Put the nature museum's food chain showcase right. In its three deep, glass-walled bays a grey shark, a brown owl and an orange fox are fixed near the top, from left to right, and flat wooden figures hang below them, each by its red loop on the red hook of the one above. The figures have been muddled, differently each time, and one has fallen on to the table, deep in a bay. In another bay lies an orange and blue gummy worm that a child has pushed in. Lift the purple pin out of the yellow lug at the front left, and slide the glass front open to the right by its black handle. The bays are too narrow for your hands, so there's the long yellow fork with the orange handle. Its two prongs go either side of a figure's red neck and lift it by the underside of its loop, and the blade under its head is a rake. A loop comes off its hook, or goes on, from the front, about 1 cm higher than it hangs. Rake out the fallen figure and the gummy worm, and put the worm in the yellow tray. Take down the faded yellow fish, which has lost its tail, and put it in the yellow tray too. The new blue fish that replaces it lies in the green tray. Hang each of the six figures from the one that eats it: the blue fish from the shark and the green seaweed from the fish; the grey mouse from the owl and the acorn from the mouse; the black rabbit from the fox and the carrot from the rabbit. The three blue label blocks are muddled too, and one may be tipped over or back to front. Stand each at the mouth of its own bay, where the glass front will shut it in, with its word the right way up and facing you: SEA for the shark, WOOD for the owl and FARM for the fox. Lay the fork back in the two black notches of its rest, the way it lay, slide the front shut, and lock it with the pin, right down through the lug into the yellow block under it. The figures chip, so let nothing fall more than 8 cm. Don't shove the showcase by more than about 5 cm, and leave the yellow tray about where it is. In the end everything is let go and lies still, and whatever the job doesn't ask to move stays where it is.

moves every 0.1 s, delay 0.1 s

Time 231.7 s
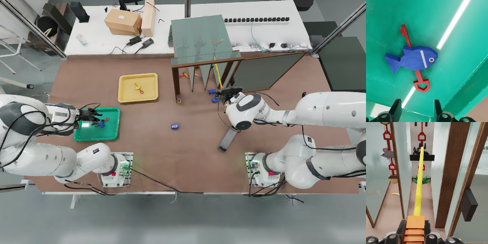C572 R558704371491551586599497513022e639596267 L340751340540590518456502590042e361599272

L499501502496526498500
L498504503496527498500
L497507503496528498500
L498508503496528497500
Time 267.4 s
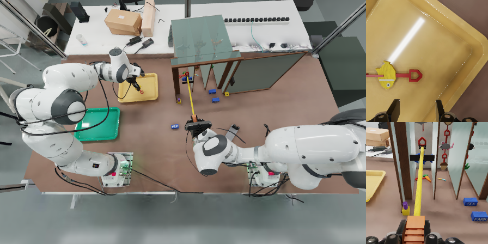C572 R511698321487549586599500515022e618598260 L403740396500600500565500424047e382609298

R499502499
R499501498
hold
hold
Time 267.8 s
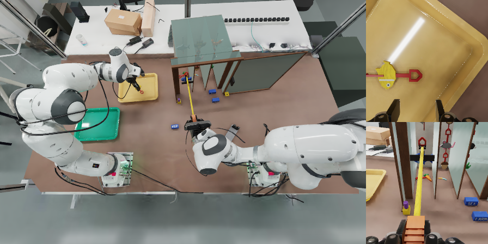C572 R510699321487550586599500515022e617598260 L403740396500600500565500424047e382609298

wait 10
R501500502
R501500504
R500500507
R499500509
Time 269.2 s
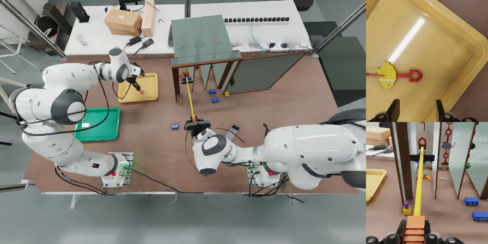C572 R510699321487550586599500515022e617598260 L403740396500600500565500424047e382609298

R498500509
R497501510
R496501510
R495502510
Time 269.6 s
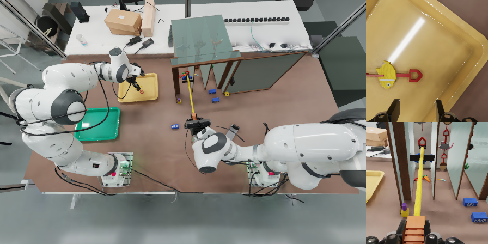C572 R511698323488550586599500514022e617598261 L403740396500600500565500424047e382609298

R494502511
R493502512
R493502512500497500490
R493502512500497501490
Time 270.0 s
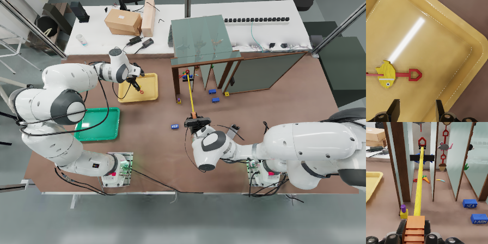C572 R511698326489550586599500513022e616598261 L403740395500600500565500424047e382609298

R494502512500497500490
R494502511
R494502511
R493502512
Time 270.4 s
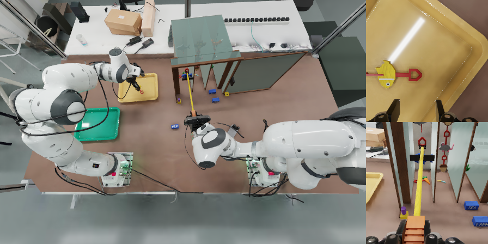C572 R510698328488550586599500514022e616598262 L403740395500600500565500424047e382609298

R493502511
R493502512
R493502512
R493502511
